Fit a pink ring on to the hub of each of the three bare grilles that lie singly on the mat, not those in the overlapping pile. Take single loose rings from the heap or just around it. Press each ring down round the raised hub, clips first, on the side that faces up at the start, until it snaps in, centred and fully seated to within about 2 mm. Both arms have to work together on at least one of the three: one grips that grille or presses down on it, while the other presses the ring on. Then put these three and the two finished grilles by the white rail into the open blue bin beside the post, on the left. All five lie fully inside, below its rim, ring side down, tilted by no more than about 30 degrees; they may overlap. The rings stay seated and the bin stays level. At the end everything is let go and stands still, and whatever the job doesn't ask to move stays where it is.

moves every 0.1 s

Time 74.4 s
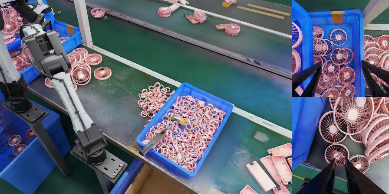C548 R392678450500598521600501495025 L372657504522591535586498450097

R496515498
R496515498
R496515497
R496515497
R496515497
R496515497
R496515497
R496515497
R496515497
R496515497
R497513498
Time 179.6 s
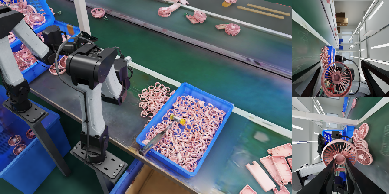C548 R450654441437502577510599506025 L450651457600502502502400503097

R506487501506502499490 L504502498
R506488501506502498490 L502501500
R506489501505502498490 L501501501
R506489501505502498490 L501501501
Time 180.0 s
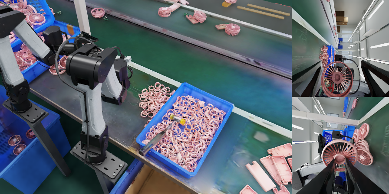C548 R450654441437501577510599506025 L450651456600501501501400503097

R506489501505502498490 L501502501
R506489501505502498490 L501502502
R506489501505502498490 L501502501
R505489501505502498490 L501502501
R504489501505502498490 L501502501
R503489501505501498490 L501502502
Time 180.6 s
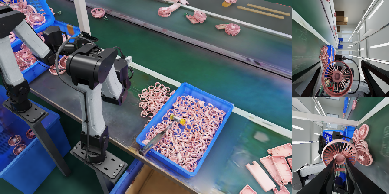C548 R451654441437501578510599506025 L450651456600501501501400503097

R502490501505501498490 L501502501
R502490501505501498490 L501502502
R502490501505501498490 L501502501
R502490501505501498490 L501502501
R502490501505501498490 L501502502
R502491501504501499490 L501502502
R502493501503501499490 L501502502
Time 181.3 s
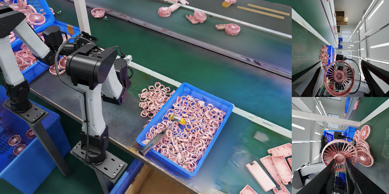C548 R451652441437500578511599509025 L450651456600501501501400503097

R501495501 L501502501
R501497501 L501502502
R501498501 L501502501
hold
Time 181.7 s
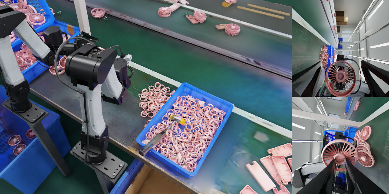C548 R451651441438499578511599510025 L450651456600501501501400503097

hold
L501501501
L501502501
L500501501
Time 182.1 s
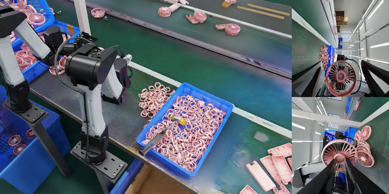C548 R451651441438499578511599510025 L450651456600501501501400503097

L500501502
hold
L504500492500504500500
L508500483501508500500
L510500476501511500500
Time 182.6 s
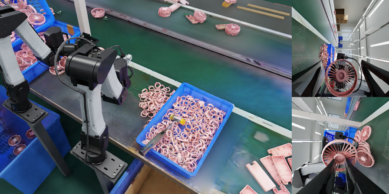C548 R451651441438499578511599510025 L452651453600501496501400503097

L509500477501511500500
L505500483501509500500
L500500486501509500500
L497500489501508500500
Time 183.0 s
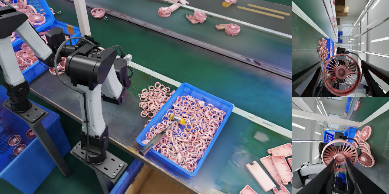C548 R451651441438499578511599510025 L453651448599501487501400503097

L496500490501508500500
L496500493501506500500
L496500493501506500500
L495500493501507500500
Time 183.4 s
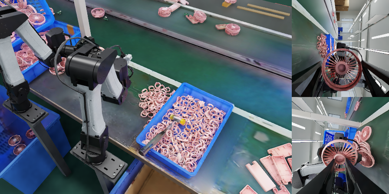C548 R451651441438499578511599511025 L453651444598501479501400503097

L494500493501507500500
L494500495501506500500
L495500498501504500500
L497500500
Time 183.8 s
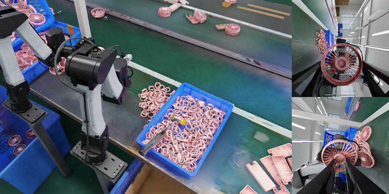C548 R451651441438499578511599510025 L451651442596500472501400503097

L498500502
L499500503
L499500504
L499500504
L499500504
L499500504
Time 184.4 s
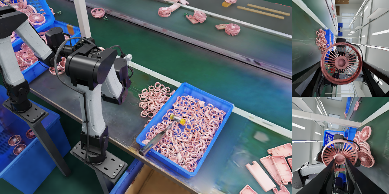C548 R451651441438499578511599510025 L451651441596500471501400503097

L499500504
L499500503
L500500501
hold
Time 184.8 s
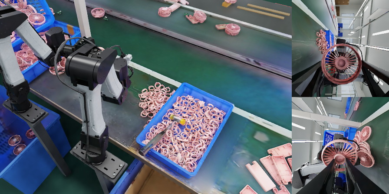C548 R451651441438499578511599510025 L451651442596501472501400502097

hold
L500500500500500499479
L500500500500500499479
L500500500500500499488
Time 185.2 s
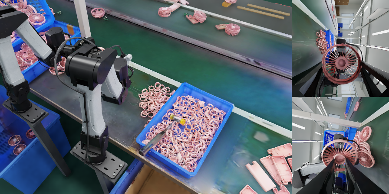C548 R451651441438499578511599510025 L451651442596500472501400502088

L500500500500500500489
L500500500499500500489
L500500500499500500489
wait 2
R500500500500500500538
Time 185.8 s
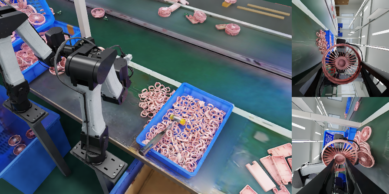C548 R451651441438499578511599510031 L451651442596500472501400502088

R500500500500500500538
R500500500500500500525
hold
hold
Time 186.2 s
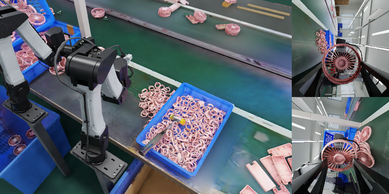C548 R451651441438499578511599510062 L451651442596500472501400503088

hold
hold
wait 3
R508500493500503500500 L489501510502497501490
R516500486500507500500 L478502520504493502490
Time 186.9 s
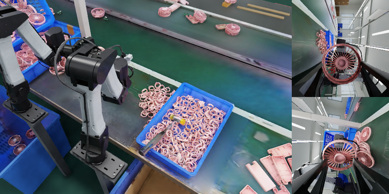C548 R452651441438499579511599511062 L451651443596500472501400503088

R518501483499508500500 L474502524505492502490
R521503478499510501500 L477501519508489503490
R524503476499511501500 L482502513511487505490
R528505472498513501500 L483505512512484508490
